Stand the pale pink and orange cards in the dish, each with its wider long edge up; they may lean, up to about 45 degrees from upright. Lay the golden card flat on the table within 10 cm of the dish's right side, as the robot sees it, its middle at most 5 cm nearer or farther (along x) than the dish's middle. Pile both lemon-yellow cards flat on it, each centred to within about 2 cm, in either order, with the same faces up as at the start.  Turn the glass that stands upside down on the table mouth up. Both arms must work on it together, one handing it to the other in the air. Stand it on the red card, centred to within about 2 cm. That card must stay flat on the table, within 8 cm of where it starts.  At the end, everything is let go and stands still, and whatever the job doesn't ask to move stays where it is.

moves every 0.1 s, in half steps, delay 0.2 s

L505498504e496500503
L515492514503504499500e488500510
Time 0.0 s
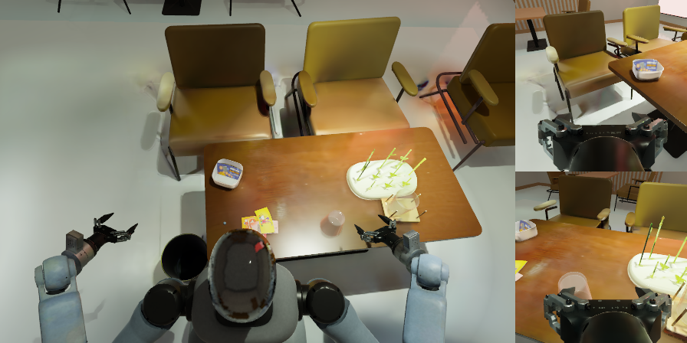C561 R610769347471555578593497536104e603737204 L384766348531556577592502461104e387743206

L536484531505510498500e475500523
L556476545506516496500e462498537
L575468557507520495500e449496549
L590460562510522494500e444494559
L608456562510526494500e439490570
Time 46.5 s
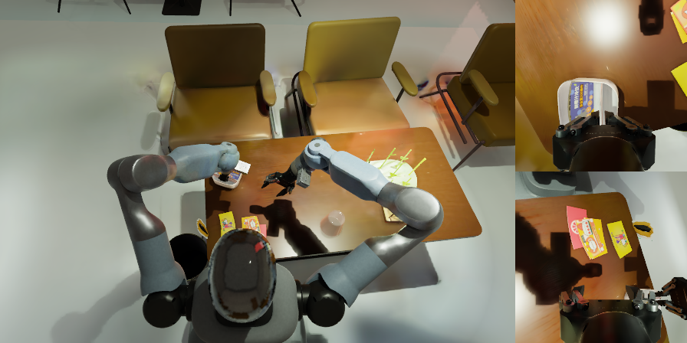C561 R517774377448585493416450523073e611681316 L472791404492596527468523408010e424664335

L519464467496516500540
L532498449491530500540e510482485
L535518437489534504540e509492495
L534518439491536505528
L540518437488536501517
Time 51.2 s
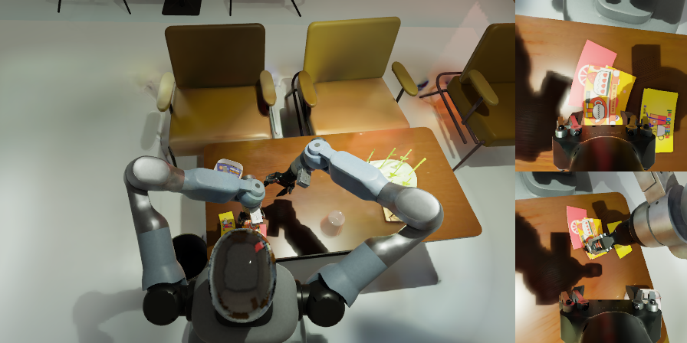C561 R517774377448585493416450523073e611681316 L500809353501600499402500478067e422688349

L500504500e494512504
Le494512504
hold
hold
hold
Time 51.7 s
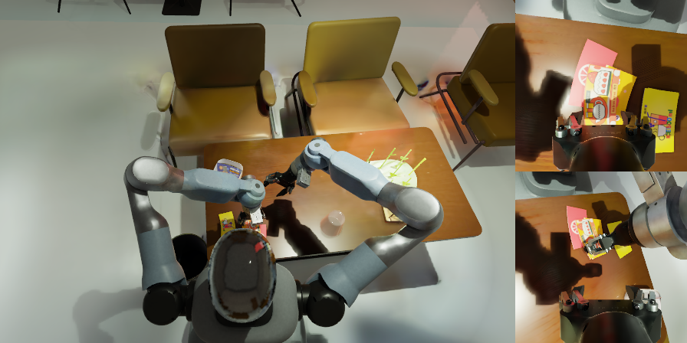C561 R517774377448585493416450523073e611681316 L500810353501600499402501478068e421689349

L500500500
L500496500
L500496500500498500481
L500496500500498500481
L502498501501500498486e492512503
L504500502501500498493e492514503
L501500498500500500493
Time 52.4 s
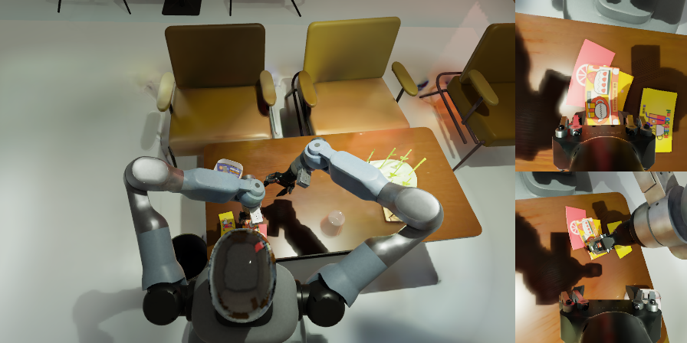C561 R517774377448585493416450523073e611681316 L500809354501600499403501478057e421690349

L501500498500500500493
hold
hold
R495498497505498504460 L498470504500498496490
R488496497511494510460 L495442511500496491490
R487498494509494509460 L496438518502494492490
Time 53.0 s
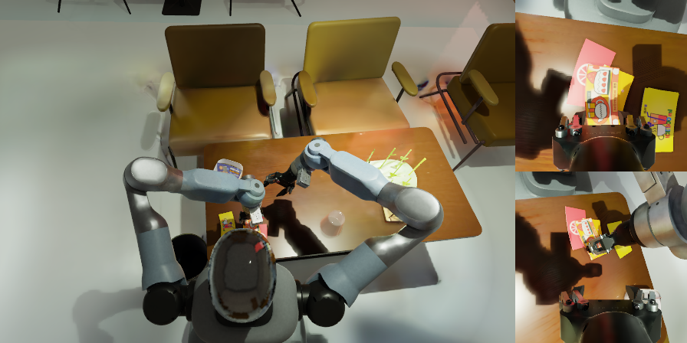C561 R517774377447584494417449522064e612682315 L500808353502600498403502477057e417690348

R484496492509494509479 L493454528501490485490
R481494493514494512491 L487462536501484476490
R482494491514494512500e530538479 L481466544501480471490
R479494488514492513500e527538482 L482470540502482470490
R478492491515492514500 L482472542502482470490
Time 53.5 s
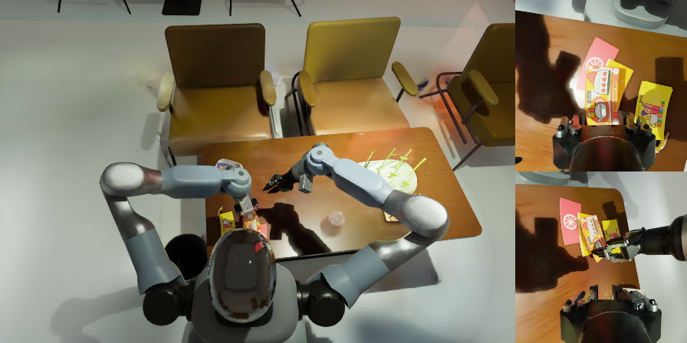C561 R513773376439580501421440511025e617687311 L497796360519598499408518466057e402690341

R480494490514492513500 L481474539499482470490
R480494490514492513500 L482472542499482470490e436518453
R480494490514492512500 L481472544501480471490e442518454
R480494490513494511500 L479476543501482476490
R484496492511494510500 L483480534500486478490
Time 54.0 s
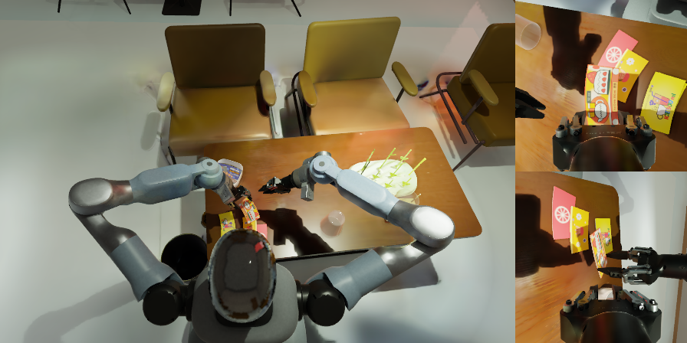C561 R509771375430571507428430497025e622695307 L494789371545589505423542452057e384696330

R487498494509496509500 L486484529500488482490
R493498496505498504500 L491490518500492491490
R494498495503498504500 L493490514499494493490
R493498496505496504500 L495488515500494491490
R494500495505496504500 L490490520502492492490
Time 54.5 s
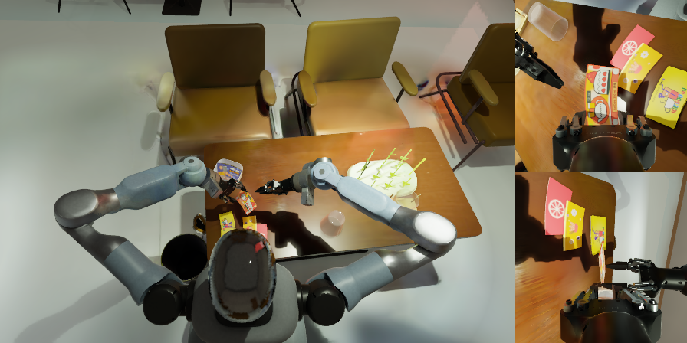C561 R506770374426566510433426490025e624698305 L492786376556582508433551446057e376700323

R495498496e499492497 L493492514502494492490
R495498496504498502500e499488497 L495492511501496494490
R496500498 L495494511501496494490
R497500496504498502500 L496492513501496494490
R496498498 L492494512500496496490
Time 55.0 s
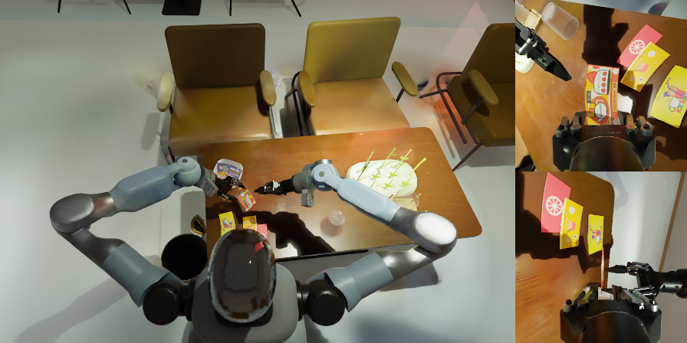C561 R505770374424564510435425486025e625698304 L490784379561578511439556443057e374701320

R497500496 L496494509
L496496507
L497496505
L498496504
L498498504
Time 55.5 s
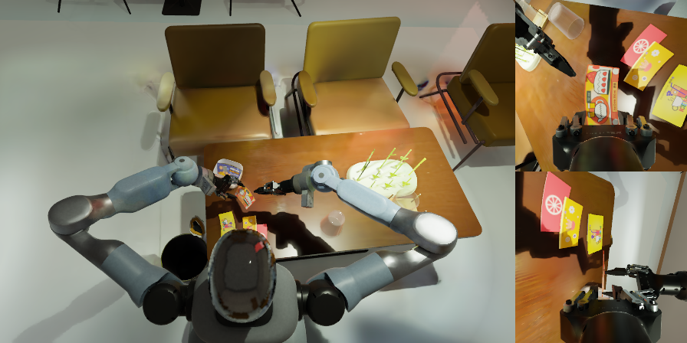C561 R504769373423563511436425485025e624698305 L490783380563577512442557442057e373702319

L498498504
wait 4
R486512502497496501500
R476520504496494500500
R477522506496496500500
R481516506497496501500
R487514505
R488510505496498498500e480482522
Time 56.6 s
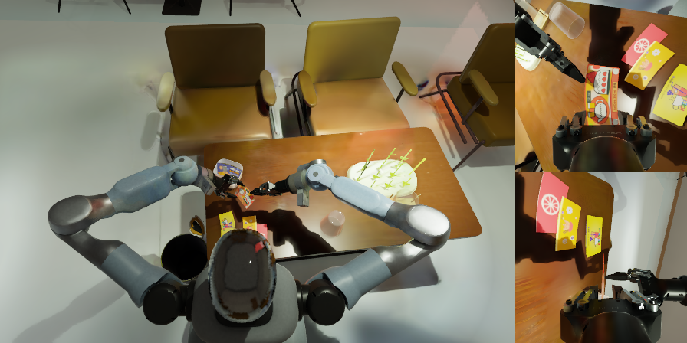C561 R500773374422563506437424485025e621697310 L490783380563577512442557442057e373702319

R489508504e481478520
R493506505
R496506505498498499500
R494506504
R494508504
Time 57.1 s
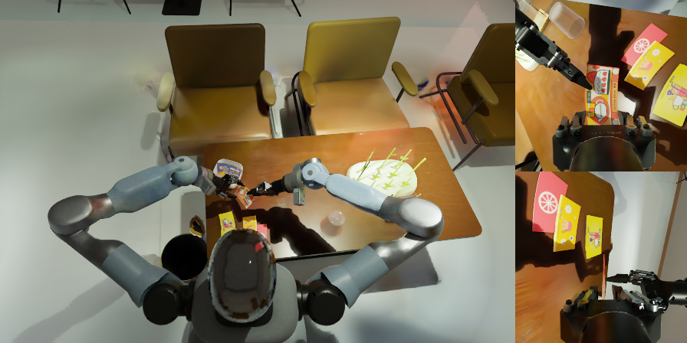C561 R497775374423564504437424485025e618695315 L490783380563577512442557442057e373702319

R495504502
R497502501500498500475e490486506
R499500502500498500475e491486505
R503500504500500500485
R501498503
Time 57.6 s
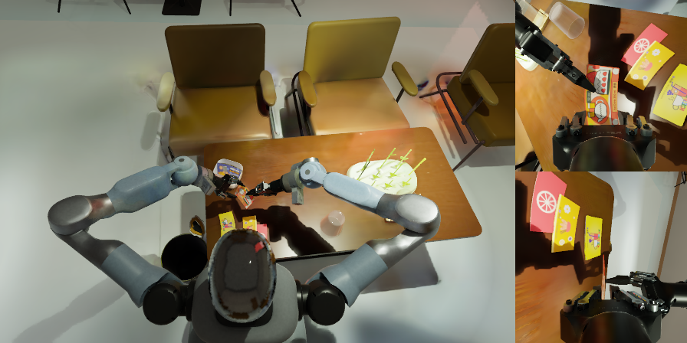C561 R496777374423563502437424485001e616694317 L490783380563577512442557442057e373702319

hold
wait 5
L500500500498500499518
L500500500498500499518
L500500500501500498514
hold
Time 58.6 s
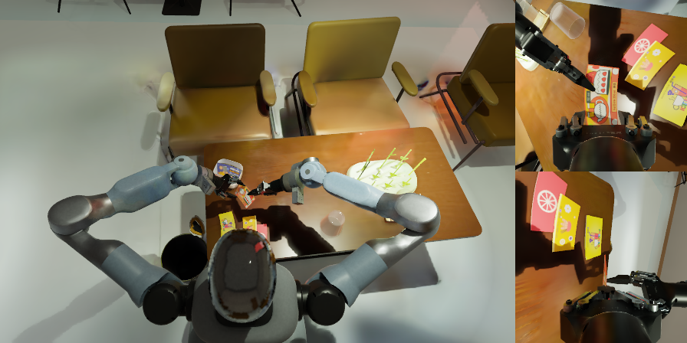C561 R496776375422563502437424485001e616693317 L489783381563577512442557442071e372702319

hold
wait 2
R491506527505494498499 L490486497
R484514555511488496499 L478472496
R490512547508490497499 L482474500
R489506541513486495499e466486532 L488480501
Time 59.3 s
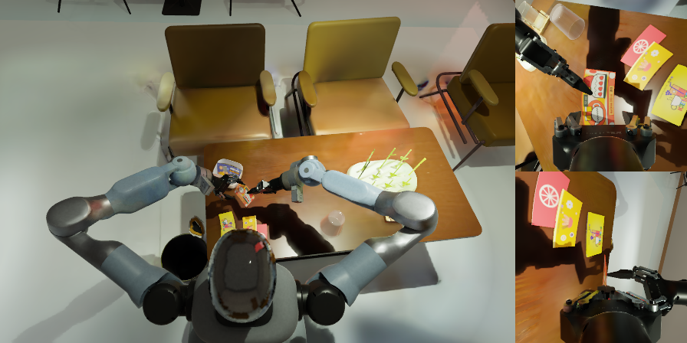C561 R494778380423564501437425478001e612692321 L487780380563576512442557442073e371702317

R481502544522478495499e456480539 L490484497
R476500548525476494499 L489482499
R482502551523478494499 L491482500
R478500549523476494499 L491484500
R475498550525476494499e439476537 L491486500
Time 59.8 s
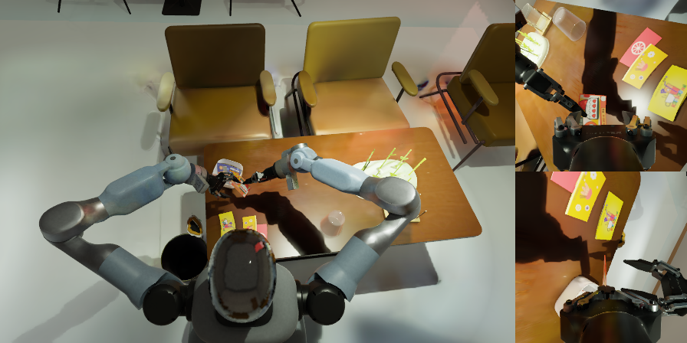C561 R490778390426567499440434454001e602690330 L484777379563576512442557442073e369702314

R475498550524476496499e433468536 L492488498
R481502553524476492499 L494488499
R483502556525476494499 L494488499
R478500554524476496499 L493488501
R488500534513488497499e454480516 L496492500
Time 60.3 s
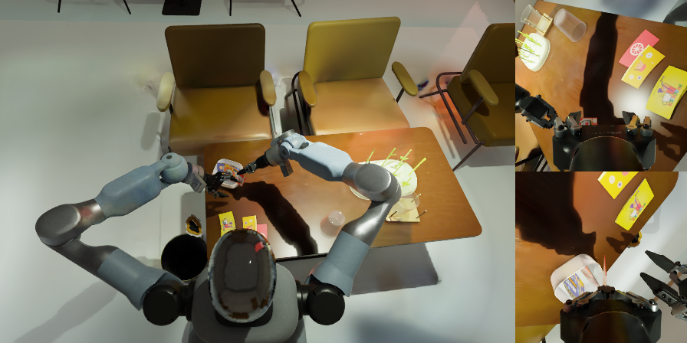C561 R484778401430571497452450428001e589686339 L483775379563576512442557442073e368702312

R486498529513490497499e452476512 L497492501
R491502531516486495499 L496492500
R489500532515484496499 L496492500
R495502520508492497499 L497494501
R497504516508494497499 L500494500
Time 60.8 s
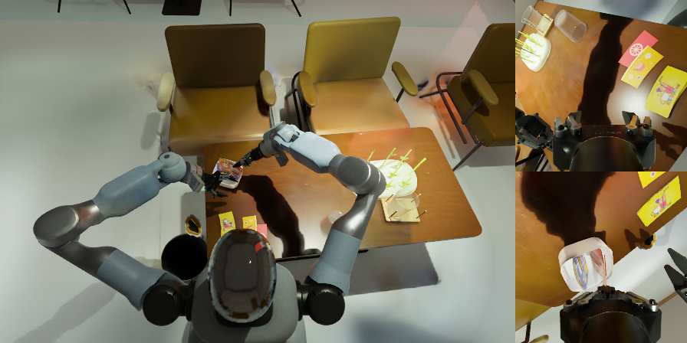C561 R480778410432574498462463415001e579685343 L481774379563576512442557442073e368701311

R495504515508492497499 L500494500
R490502515507492499499 L497494501
R496504513505494498499 L497496501
R497504510505496498499
R496504509504496500499 L500496500
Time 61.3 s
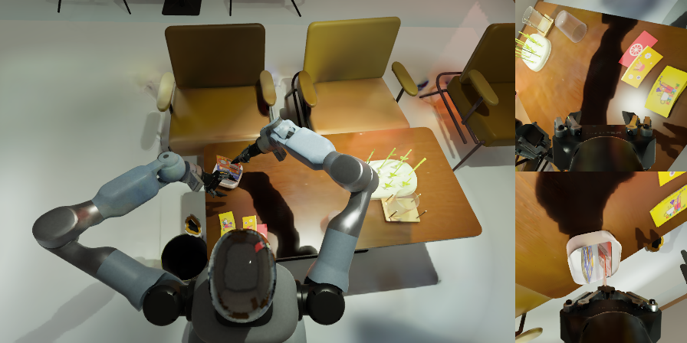C561 R478778413434575498467469411001e575685345 L481773379563576512442558442073e367701310

R496504509503496499499 L498496499
R496504509504496497499
R496502507504496497499
R498502504
hold
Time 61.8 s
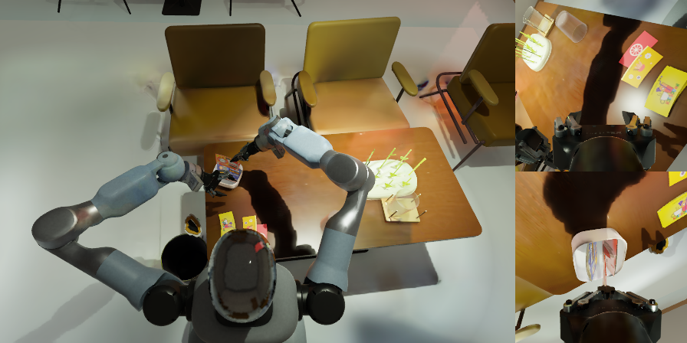C561 R477778415435576499469472409001e573686346 L481772379564576512442558442073e367701310

R502504501
R501504498
R501504498
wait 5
R498528499
R496548498500502500499
R497554496
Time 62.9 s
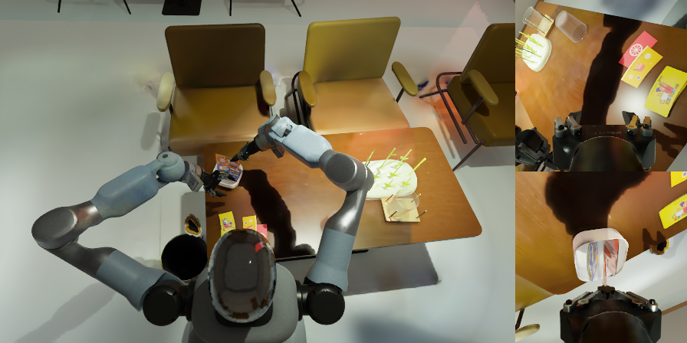C561 R477780415434576499470472409001e572687347 L481772379563576512442558442073e367701310

R497530496
R497522496
R497522496
R497524492
R498520495e512518503
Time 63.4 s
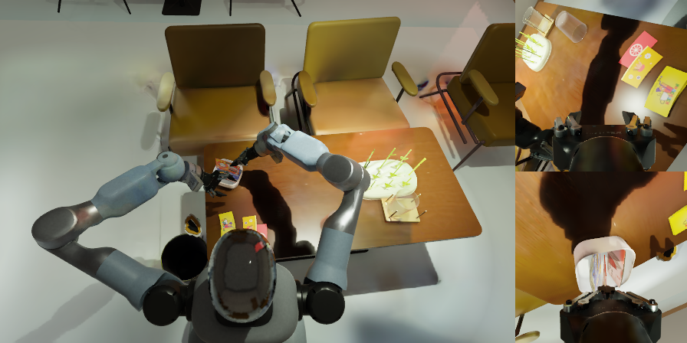C561 R477789414435576499469472409001e572691348 L481772379563576512442558442073e367701310

R499514497e513518502
R499508497
R498506499
R498508499
R498508499
